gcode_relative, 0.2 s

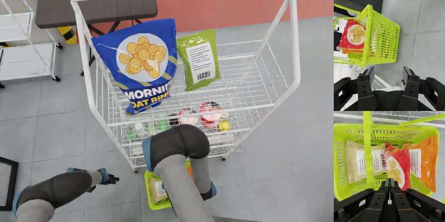R 284 -64 320, 5 -10 -99, 5 -99 10, 1. L 374 301 200, -20 -82 -53, -15 56 -81, 50. Camera 152 1 1651, 42 -7 -91, -15 -99 1

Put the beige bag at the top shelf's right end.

T1 G91 G1 X0.2 Y7.5 Z0.2 A0.3 B0.2 C0.0 S0.0
T2 G91 G1 X0.0 Y0.0 Z0.0 A0.0 B0.0 C0.0 S50.0
